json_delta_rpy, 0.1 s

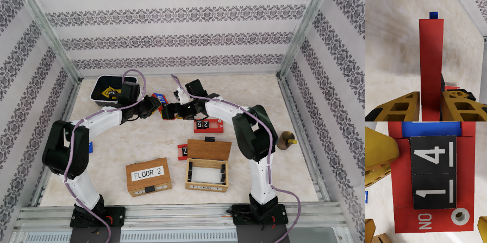R 394 29 105, 14 77 -63, 43 -62 -66, 90. L 436 88 126, 55 -55 -63, 17 -66 73, 16. Camera -167 -41 893, 56 2 -83, -1 -100 -3

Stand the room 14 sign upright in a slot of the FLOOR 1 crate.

{"right": {"position": {"x": 0.2, "y": -0.1, "z": 0.5}}, "left": {"grip": 0.06}}
